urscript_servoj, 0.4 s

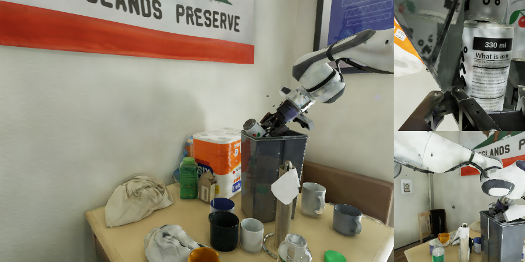R joints -17 36 -7 -75 53 118 -112, 783 -158 342, 47 52 -71, -85 48 -21, 52. Camera 260 569 538, 77 -60 -20, -61 -79 0
servoj([-0.3008, 0.6237, -0.1143, -1.3163, 0.9178, 2.0518, -1.9471])
rq_move(103)

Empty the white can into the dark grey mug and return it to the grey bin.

servoj([-0.3004, 0.6235, -0.1143, -1.3171, 0.9179, 2.0532, -1.9475])
rq_move(59)
